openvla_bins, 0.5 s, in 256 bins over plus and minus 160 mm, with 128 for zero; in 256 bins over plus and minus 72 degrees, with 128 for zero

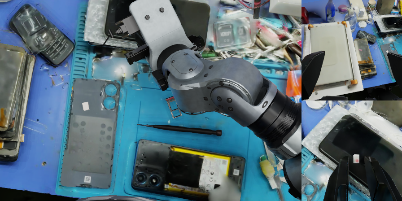R -5 -102 811, -34 -50 80, 89 -45 10, 19. L -299 43 583, 28 -70 65, 94 34 -4, 82. Camera 860, 1 -9 -100

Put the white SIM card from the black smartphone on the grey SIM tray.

128 129 133 128 128 129 60 128 128 128 128 128 128 255
